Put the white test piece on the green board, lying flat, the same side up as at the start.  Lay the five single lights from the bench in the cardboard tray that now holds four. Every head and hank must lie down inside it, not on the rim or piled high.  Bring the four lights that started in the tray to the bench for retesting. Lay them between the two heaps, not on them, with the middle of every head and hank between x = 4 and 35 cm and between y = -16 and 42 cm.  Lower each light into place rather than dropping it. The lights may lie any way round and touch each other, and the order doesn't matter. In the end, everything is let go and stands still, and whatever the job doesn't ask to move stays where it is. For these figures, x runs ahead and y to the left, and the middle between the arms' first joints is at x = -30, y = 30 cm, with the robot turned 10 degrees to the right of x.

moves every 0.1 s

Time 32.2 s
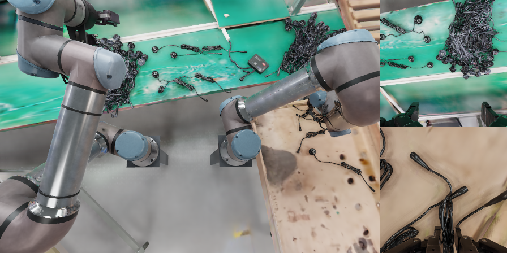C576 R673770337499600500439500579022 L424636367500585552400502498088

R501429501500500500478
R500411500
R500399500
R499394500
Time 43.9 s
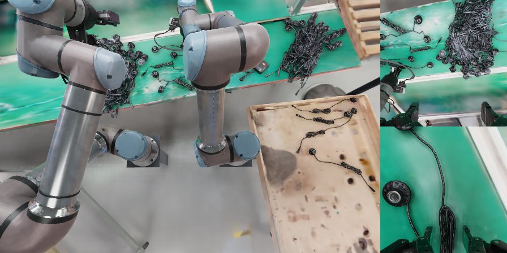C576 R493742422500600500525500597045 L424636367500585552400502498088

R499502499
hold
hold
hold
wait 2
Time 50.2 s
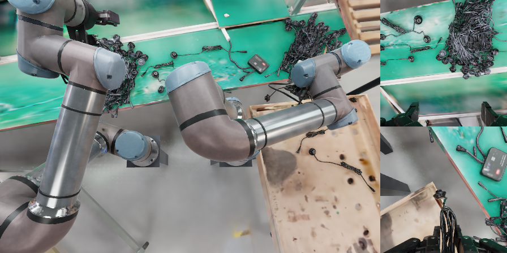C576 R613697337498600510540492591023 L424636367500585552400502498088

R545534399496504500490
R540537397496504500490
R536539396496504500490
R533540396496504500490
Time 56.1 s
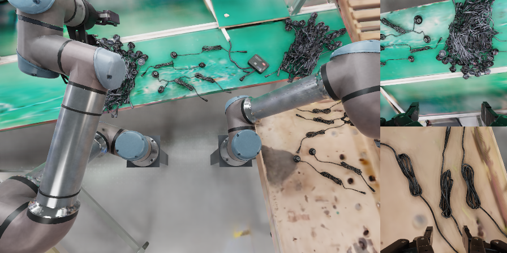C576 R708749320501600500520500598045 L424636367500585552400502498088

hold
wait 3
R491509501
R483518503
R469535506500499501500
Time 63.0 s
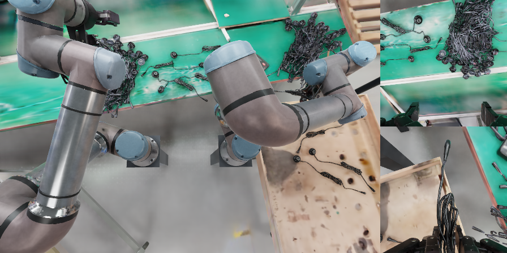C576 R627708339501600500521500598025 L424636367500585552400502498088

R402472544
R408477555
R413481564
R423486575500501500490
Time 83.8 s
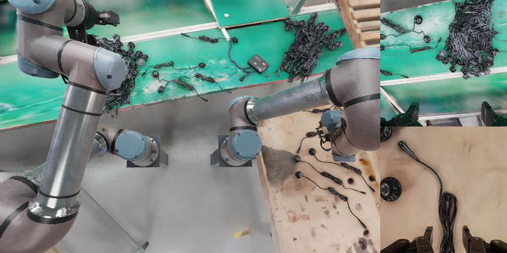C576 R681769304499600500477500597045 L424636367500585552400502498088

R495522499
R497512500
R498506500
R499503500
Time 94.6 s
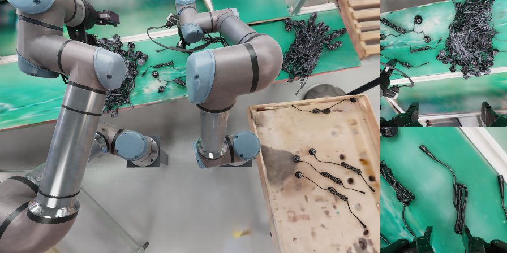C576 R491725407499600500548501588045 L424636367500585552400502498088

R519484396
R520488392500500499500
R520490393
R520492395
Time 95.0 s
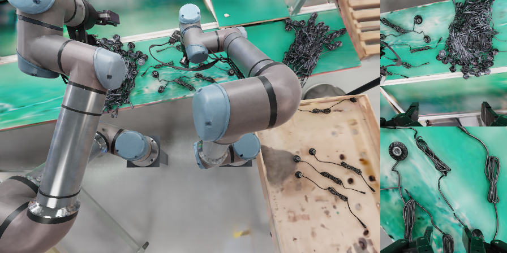C576 R497720379500600500548501587045 L424636367500585552400502498088

R517494410
R514495424
R510498448
R506499467
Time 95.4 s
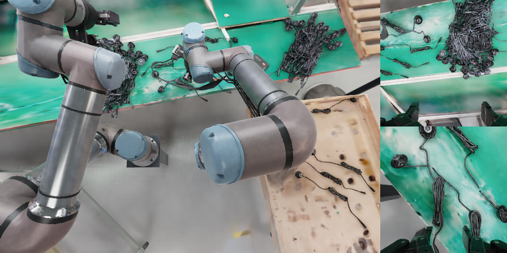C576 R500719361500600500548500587045 L424636367500585552400502498088

R503500482
R502500491
R501500495
R501500497
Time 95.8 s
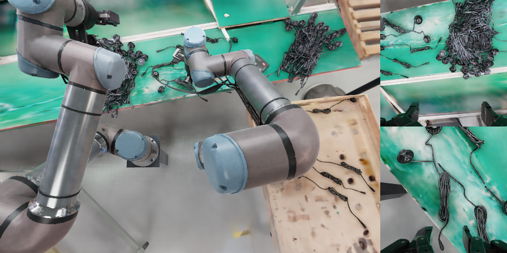C576 R501719358500600500548500587045 L424636367500585552400502498088

R500500499
hold
hold
hold
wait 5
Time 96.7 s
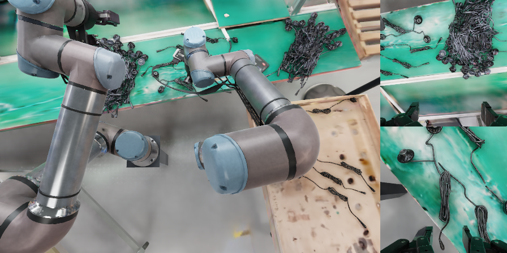C576 R501719357500600499548500587045 L424636367500585552400502498088

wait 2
R492509504
R485517508
R472534514501501500500
R461547519
R464553518
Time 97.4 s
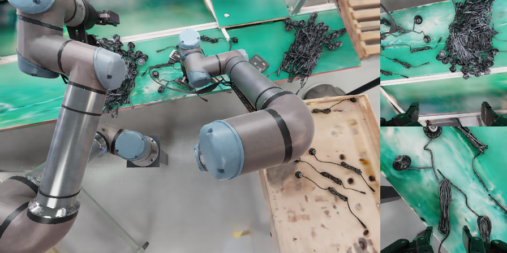C576 R497724360500600500549500587045 L424636367500585552400502498088

R470555514
R480550509
R489546505
R495533501
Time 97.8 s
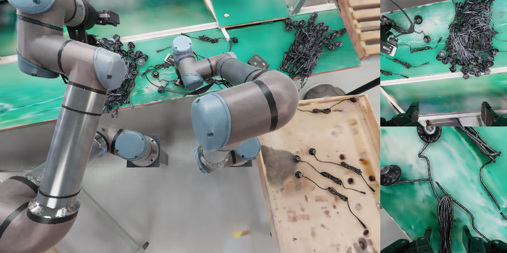C576 R489737364500600501549499587045 L424636367500585552400502498088

R498522500
R499513499
R500507499
R500504498
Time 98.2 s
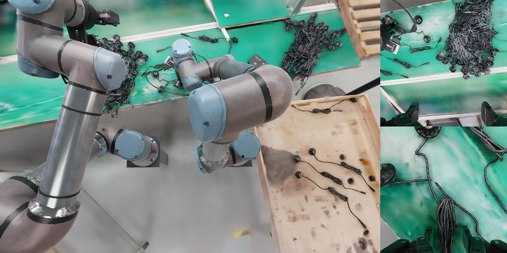C576 R489741364500600501549499587045 L424636367500585552400502498088

R501502498
hold
hold
hold
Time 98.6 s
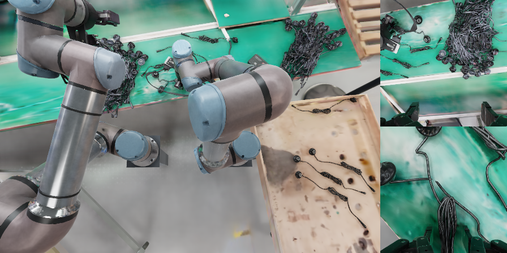C576 R489742363500600500549500587045 L424636367500585552400502498088

hold
hold
hold
R500499501500501500460
R500499501500501500460
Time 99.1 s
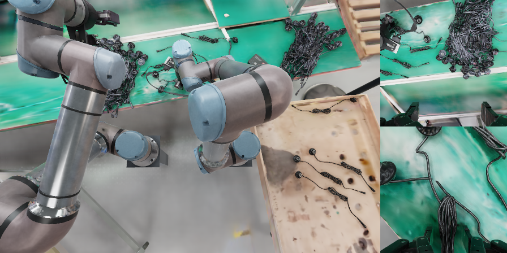C576 R489742363500600500549500587045 L424636367500585552400502498088

R500499501500501500460
hold
R499488501500500500465
R499477501500500500476
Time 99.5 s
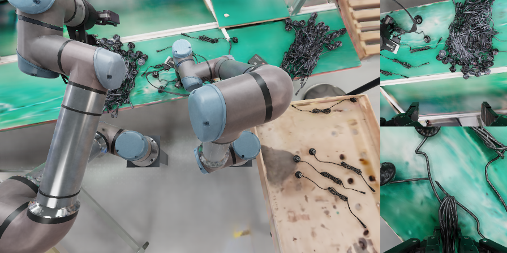C576 R489741363500600500550500587023 L424636367500585552400502498088

R493456504500500500476
R487439507500500500476
R476424512
R467415516
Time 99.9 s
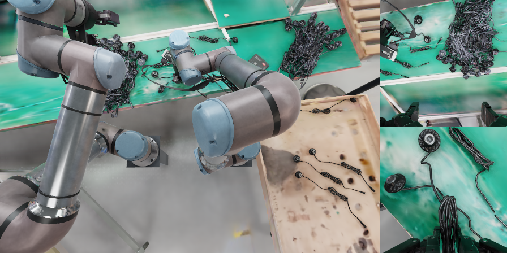C576 R486728365500600500550500587023 L424636367500585552400502498088

R461410520
R457407521
R456409522
R457411521
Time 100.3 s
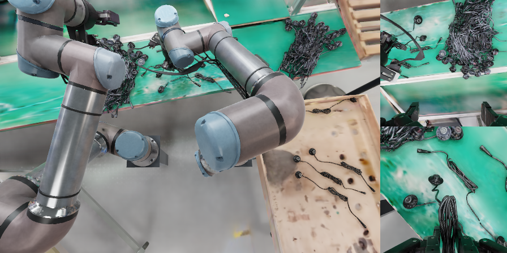C576 R478709370500600500550500586023 L424636367500585552400502498088

R463425518
R469438514
R479459509
R486475506
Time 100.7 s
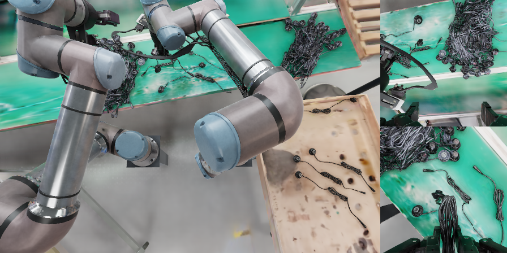C576 R469690374500600500550500586023 L424636367500585552400502498088

R492487503
R496495501
R498499500
hold
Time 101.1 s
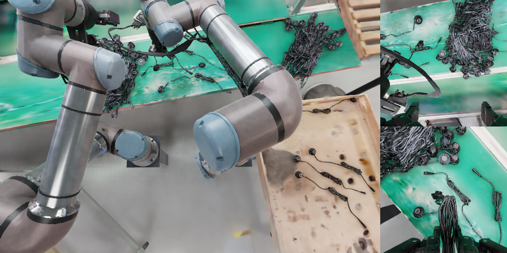C576 R468688375500600500550500587023 L424636367500585552400502498088

hold
hold
hold
hold
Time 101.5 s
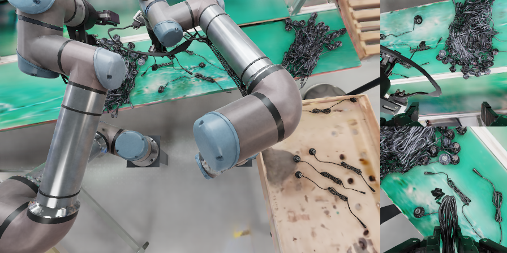C576 R467688375500600500550500587023 L424636367500585552400502498088

hold
hold
hold
hold
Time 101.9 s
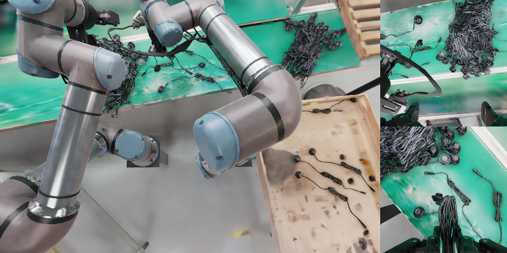C576 R467688375500600500550500587023 L424636367500585552400502498088

hold
hold
R512500498
R523500496
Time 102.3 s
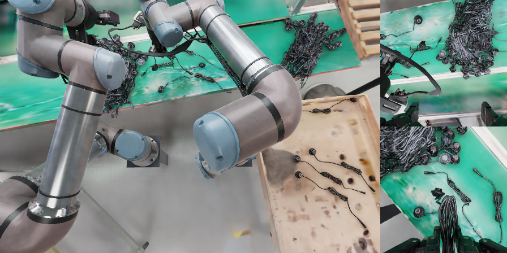C576 R468688375500600500550500587023 L424636367500585552400502498088

R546501491500499500490
R565501487
R583503483
R595504480500498500490
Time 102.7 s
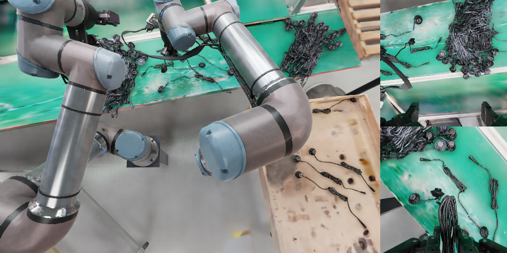C576 R482689372500600500549500587023 L424636367500585552400502498088

R602504479
R605505477500497500490
R607505477500497500490
R607505476500497500490
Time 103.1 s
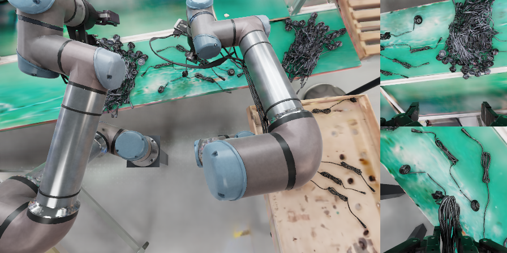C576 R508690368500600500547500588023 L424636367500585552400502498088

R608505476500497500490
R608505475500497500490
R608506475499496500490
R607506475499496500490
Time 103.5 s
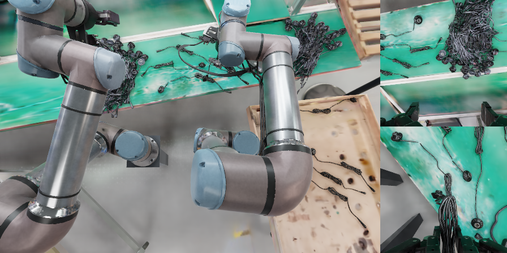C576 R534691362501600500545500589023 L424636367500585552400502498088

R607506475499496501490
R607505475500496501490
R608505475500497501490
R608505476500497500490
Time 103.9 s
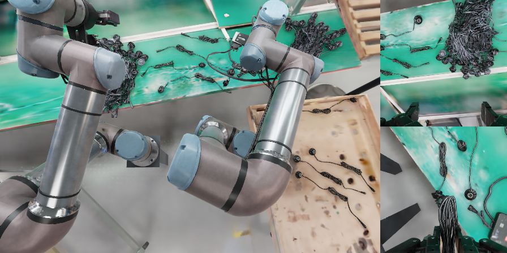C576 R560692357500600500542500591023 L424636367500585552400502498088

R608505476500497500490
R608505476500497500490
R608507475500496500490
R608509474500496500490
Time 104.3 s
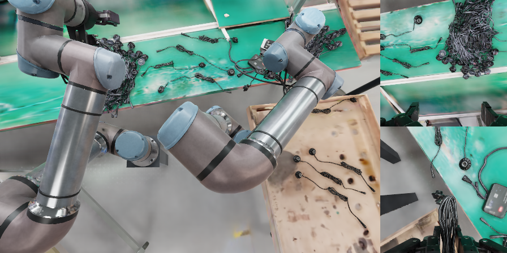C576 R586694352500600500539500592023 L424636367500585552400502498088

R605519472500496500490
R601530470500497500490
R590547468500497500490
R580562466
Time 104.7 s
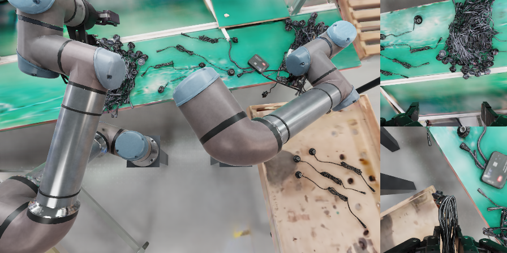C576 R608699347500600500537500593023 L424636367500585552400502498088

R571573464500497500490
R566579463
R568578463500497500490
R571576463
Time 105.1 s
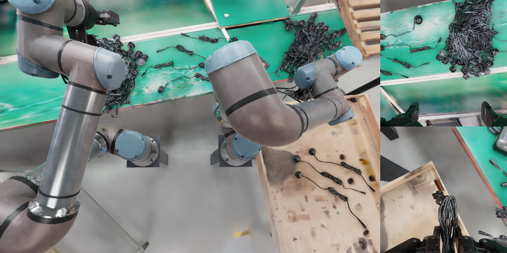C576 R628719338500600500535500594023 L424636367500585552400502498088

R577569463
R583564464500498500490
R586561465
R589559466
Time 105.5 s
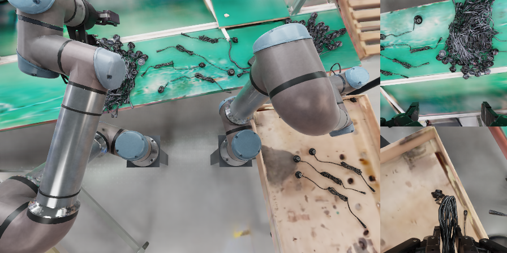C576 R647735329500600500533500594023 L424636367500585552400502498088

R587562467
R585566469
R578569471
R572572474
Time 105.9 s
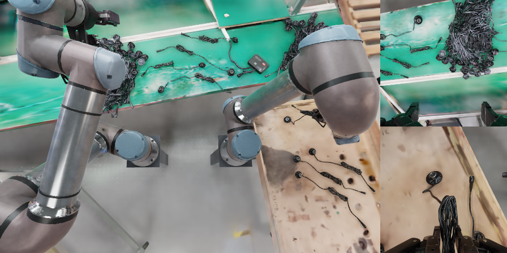C576 R667750322500600500533500595023 L424636367500585552400502498088

R557566479
R544559484
R532549488
R523542491
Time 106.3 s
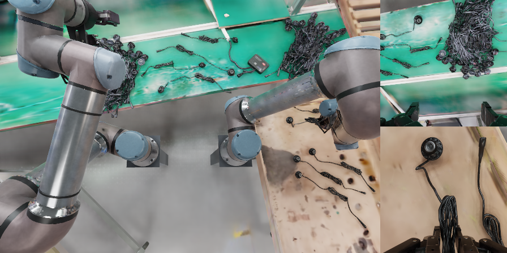C576 R679765318500600500533500595023 L424636367500585552400502498088

R516530494
R510519497
R506511498
R503505499
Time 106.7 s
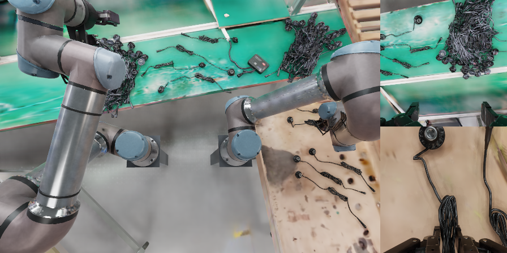C576 R682770317500600500533500595023 L424636367500585552400502498088

R502502499
hold
hold
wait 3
R500500501500500500522
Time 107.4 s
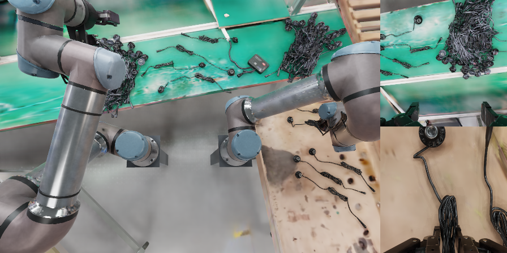C576 R682771317500600500533500595023 L424636367500585552400502498088

R500500501500500500522
R500488501500500500522
R499476500500500500522
R504456505500497500521
